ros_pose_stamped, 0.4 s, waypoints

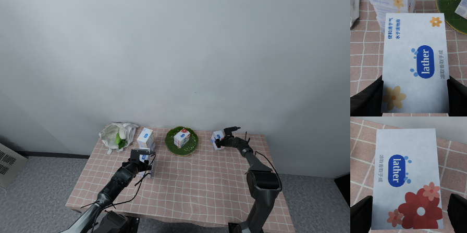R 496 -261 94, 54 15 -83, 27 -96 0, 77. L 266 227 206, 61 -4 -79, -6 -100 1, 55. Camera -43 29 962, 65 4 -76, 7 -100 1
right_pose: {position: {x: 0.4958, y: -0.2612, z: 0.0938}, orientation: {x: -0.948, y: -0.133, z: -0.288, w: 0.038}}
right_gripper: {position: 0.0771}
left_pose: {position: {x: 0.2660, y: 0.2271, z: 0.2062}, orientation: {x: 0.947, y: -0.027, z: 0.321, w: 0.014}}
left_gripper: {position: 0.0548}

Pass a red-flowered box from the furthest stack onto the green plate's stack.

right_pose: {position: {x: 0.4969, y: -0.2586, z: 0.0935}, orientation: {x: -0.948, y: -0.132, z: -0.288, w: 0.042}}
right_gripper: {position: 0.0136}
left_pose: {position: {x: 0.2647, y: 0.2250, z: 0.1969}, orientation: {x: 0.949, y: -0.031, z: 0.312, w: 0.015}}
left_gripper: {position: 0.0779}
